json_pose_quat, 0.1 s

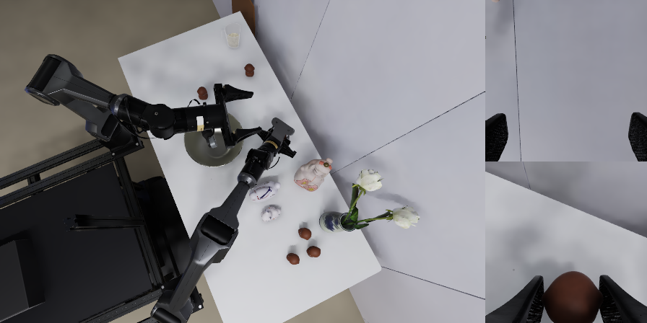R 543 63 62, 64 36 -68, 49 -87 -1, 39. L 408 65 375, 95 -20 -23, 21 98 1, 88. Camera 279 -163 953, 10 21 -97, 91 -41 0
{"right": {"position": [0.543, 0.063, 0.062], "rotation": [0.105, -0.887, -0.228, -0.387], "gripper": 0.039}, "left": {"position": [0.408, 0.065, 0.375], "rotation": [0.619, 0.086, 0.778, -0.063], "gripper": 0.088}}

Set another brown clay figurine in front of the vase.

{"right": {"position": [0.545, 0.066, 0.076], "rotation": [0.113, -0.882, -0.230, -0.395], "gripper": 0.000}}
